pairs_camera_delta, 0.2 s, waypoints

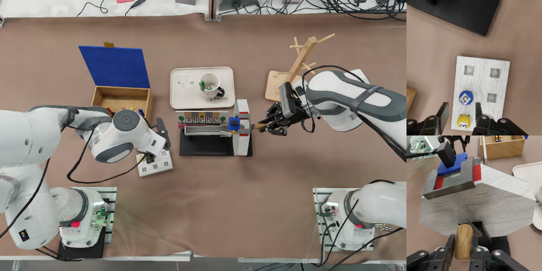R 220 -34 898, -66 35 66, 2 -87 49, 23. L -221 69 999, -2 31 95, 37 89 -28, 37. Camera 1046, -1 -32 -95

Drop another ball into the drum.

R: position x=+1 y=+1 z=-4 rotation rx=+0.0 ry=+0.2 rz=+0.1 grip=-23 | L: position x=-1 y=+4 z=+3 rotation rx=-1.0 ry=+1.4 rz=-0.5 grip=+1
